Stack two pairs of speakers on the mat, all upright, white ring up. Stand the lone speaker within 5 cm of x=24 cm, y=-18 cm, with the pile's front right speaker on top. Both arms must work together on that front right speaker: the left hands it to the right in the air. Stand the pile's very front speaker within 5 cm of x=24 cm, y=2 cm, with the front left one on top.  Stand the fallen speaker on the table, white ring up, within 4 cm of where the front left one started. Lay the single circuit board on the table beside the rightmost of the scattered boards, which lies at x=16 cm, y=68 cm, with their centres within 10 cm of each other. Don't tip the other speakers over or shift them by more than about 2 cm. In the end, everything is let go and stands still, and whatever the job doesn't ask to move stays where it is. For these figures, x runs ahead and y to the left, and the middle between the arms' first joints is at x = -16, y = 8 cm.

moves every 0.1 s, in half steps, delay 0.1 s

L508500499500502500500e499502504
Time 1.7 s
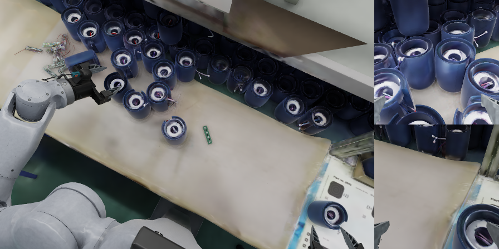C576 R604707225503561579600502494082e553635123 L440702340561558554565503424083e381661231

L529502499499508498500e501504516
L560504498499518496500e503508535
L584504494499526496500e504508551
L602504491497532499500e506506565
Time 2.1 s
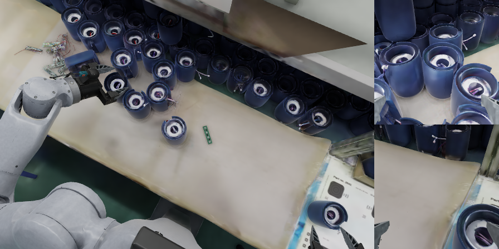C576 R604707225503561579600502494082e553635123 L451703339568557546556501417083e382662237

L608504484498538501500e507502575
L606504477499542504500e509494581
L594506472499542509500e510484585
L575508472499542515500e510472583
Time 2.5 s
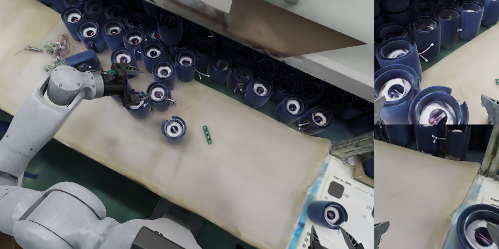C576 R604707225503561579600502494082e553635123 L472704334577560524530500405083e384660252

L551512475500540519500e510462579
L523514480501536523500e507454569
L496516487502530527500e506446557
L475516493502524527500e502442546
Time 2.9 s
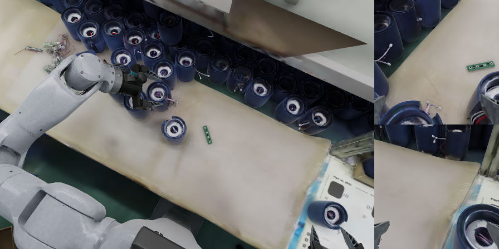C576 R604707225503561579600502494082e553635123 L479708328570571504504502400083e385652265

L458514499500518527500e501442535
L445512505500512527500e500446525
L440508509502508525500e497452516
L444506509500506521500e497460509
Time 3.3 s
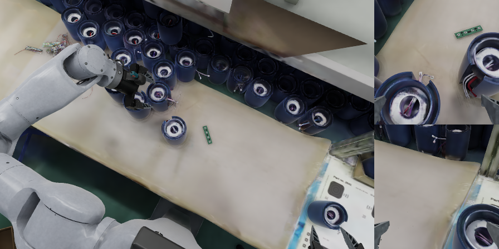C576 R604707225503561579600502494082e553635123 L469711328556583497493501400083e385642271

L454504508499502515500e497472505
L471500507501500508500e498482501
L487500504e497492499
L496500501
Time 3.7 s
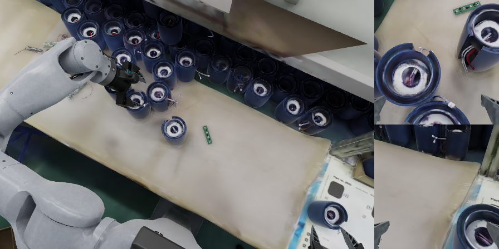C576 R604707225503561579600502494082e553635123 L463711329550586496492500400083e385638272

hold
hold
hold
R487500517497494499500 L498500501500500500460
R471500534496490499500 L497500499500500500460
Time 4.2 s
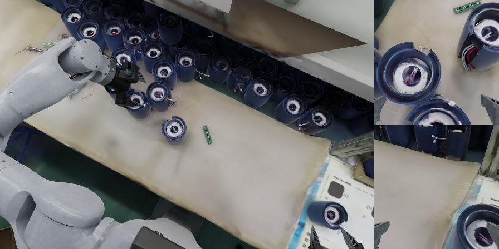C576 R603707226503561579600502495082e555635123 L463711329550587496492500400069e385637272

R447498563493482498485 L497500499500500500472
R431500581491474497485 L500502500500500500491
R416496598488468495479
R410496606488466495486
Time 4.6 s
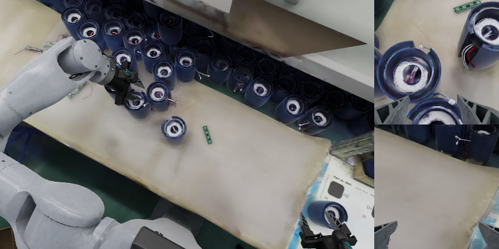C576 R591707240493568573600500509062e565635129 L462711329550587496492500400041e384637272

R404494613488464495479
R403496611488464495485
R396496609490464495492
R394498603488464495500
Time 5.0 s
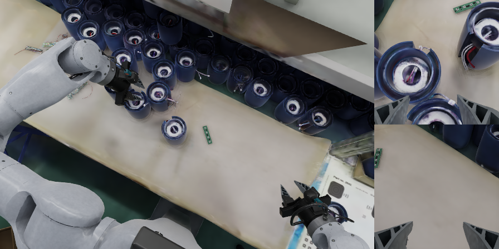C576 R573707261480574564595500530042e586634148 L463711329550587496492500400041e384637272

R389500594487464494500
R390504590489466491500
R381508582489466493500
R378510579491468492500
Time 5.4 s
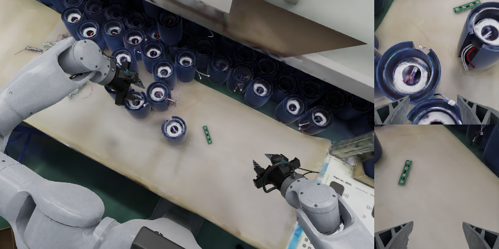C576 R552707280470579553587500549042e601626181 L463711329550587496492500400041e385637272

R374512572491470492500
R370514565492472494500
R368514561494472494500
R368514559494474494500
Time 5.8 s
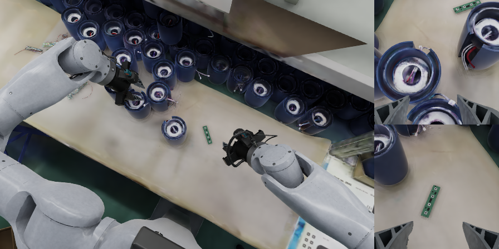C576 R528710294466584543577499564042e598622214 L463711329550587496492500400041e385637272

R380512553494478496500
R393510547494480496500
R422508533495484497500
R440506523497488499500
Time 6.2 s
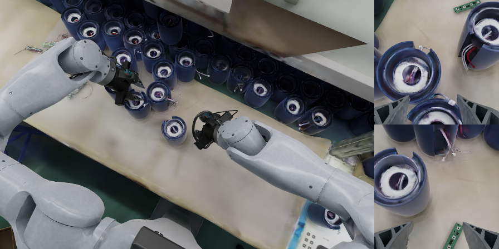C576 R508711304463586535568500573042e588623234 L463711329550587496492500400041e385637272

R472504511
R488502502
hold
hold
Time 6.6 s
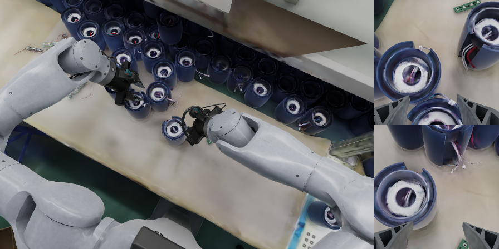C576 R505712305463587533566500575042e584624240 L463711329550587496492500400041e385637272

hold
R487514504
R473528509
R461542510
R456552512
R463554514
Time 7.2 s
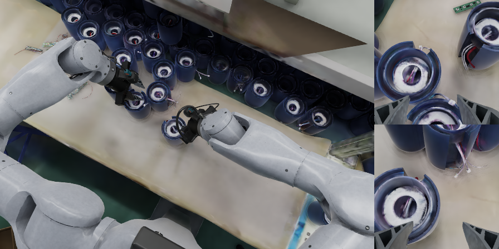C576 R498719308463586534567500574042e580629244 L463711329550587496492500400041e385637272

R471552514
R478544511
R482538508
R491522505500500500460
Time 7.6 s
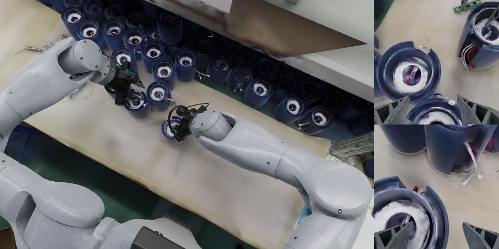C576 R494728311462586534567500575042e574634248 L463711329550587496492500400041e385637272

R498508501500500500460
R500502500500500500475
R499502498500500500485
R499502498500500500485
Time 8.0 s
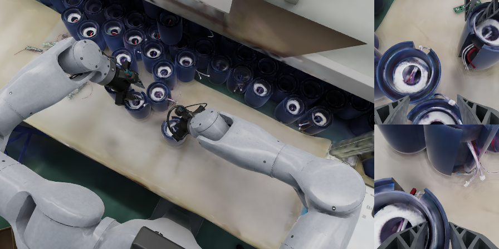C576 R493728311463586534567500574017e574635248 L463711329550587496492500400041e385637272

R499502498500498500485
R502486493
R506468487
R508458493
R509454501
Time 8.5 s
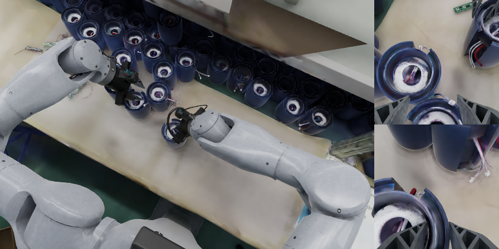C576 R494725308462587532566501575017e575634248 L463711329550587496492500400041e385637272

R505472503
R502486506
R499492504
R499492504
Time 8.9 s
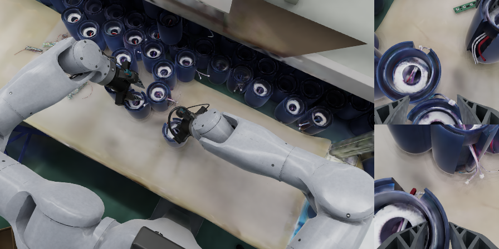C576 R495722308463587533566500575017e577632247 L463711329550587496492500400041e385637272

R499492504
R501494504
R501496502
hold
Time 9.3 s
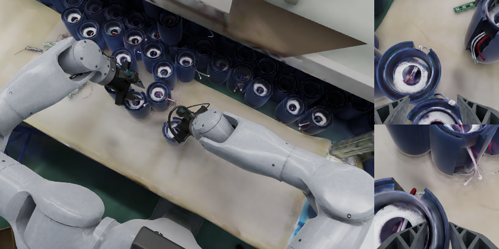C576 R495722308462586533566500575017e577631246 L463711329550587496492500400041e385637272

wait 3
R520500496500502500490
R539500490
R574500483499504498490
R598502477499506498490
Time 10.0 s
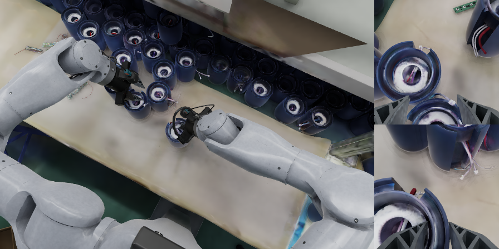C576 R501721306462587533567501575017e582630241 L463711329550587496492500400041e385638272

R622500474500508500490 L514516498
R633500468500508500490 L528530495
R639500468499510498490 L543546490
R636500467499510498490 L550556492
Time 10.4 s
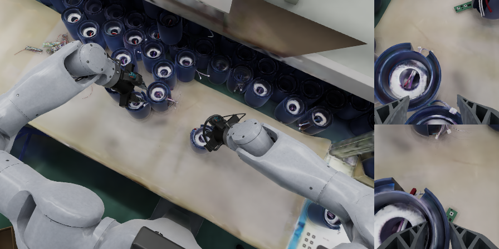C576 R526721300464587534569501572017e593626227 L467717328549587497492501400041e387643273

R636498467502510499490 L546554492
R636498467502510499490 L536548493
R636500467500510500490 L527540498
R637500469500510500490 L522536497
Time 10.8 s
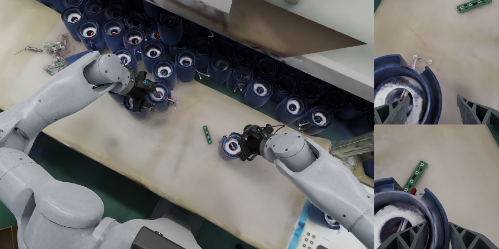C576 R551720293465586536572501569017e600623210 L474727327550587496492500400041e391652275

R639500468501510497490 L515518500498500501460
R639500468501510497490 L506504498498500501460
R635500468500510500490 L501498502500500500475
R635500468499510498490 L500498500500500500484
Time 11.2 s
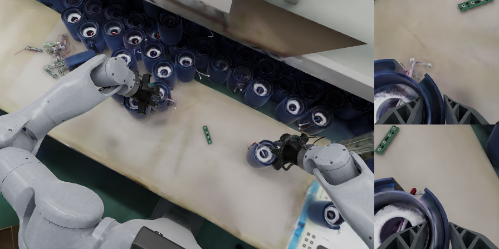C576 R577720286466586538575501566017e603623197 L476730327549587496492500400018e393655275

R617502471499508498490 L500498500500500500484
R597506475499508498490 L500498500500500500484
R560524483 L507482496
R532540490 L513466489
